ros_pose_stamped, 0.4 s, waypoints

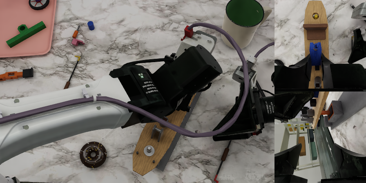R 173 -143 109, -7 98 -21, 14 -20 -97, 87. L 265 -61 128, 62 -32 -72, -45 -89 1, 19. Camera 1 -1 697, 41 6 -91, 4 -100 -5
right_pose: {position: {x: 0.1729, y: -0.1431, z: 0.1086}, orientation: {x: -0.773, y: -0.077, z: -0.015, w: 0.630}}
right_gripper: {position: 0.0870}
left_pose: {position: {x: 0.2654, y: -0.0606, z: 0.1275}, orientation: {x: 0.903, y: -0.211, z: 0.363, w: 0.091}}
left_gripper: {position: 0.0194}

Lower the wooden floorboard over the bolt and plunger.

right_pose: {position: {x: 0.1724, y: -0.1439, z: 0.1088}, orientation: {x: -0.775, y: -0.078, z: -0.013, w: 0.627}}
left_pose: {position: {x: 0.2657, y: -0.0604, z: 0.1367}, orientation: {x: 0.902, y: -0.208, z: 0.366, w: 0.095}}
left_gripper: {position: 0.0053}
